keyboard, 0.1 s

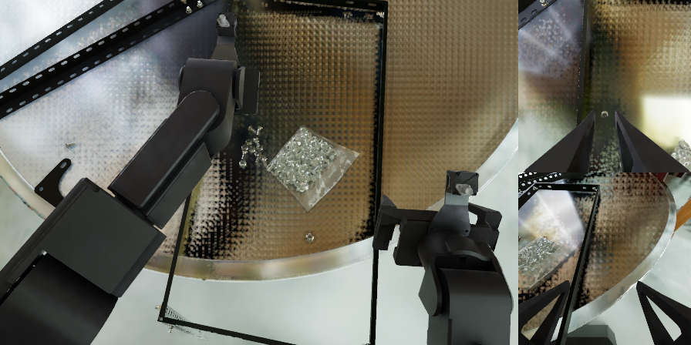R 197 556 174, 4 62 79, 100 2 -7, 99. L -75 579 378, 4 88 47, 99 1 -10, 28. Camera 607, -5 92 38, 100 5 0

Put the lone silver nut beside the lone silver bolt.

L> f2
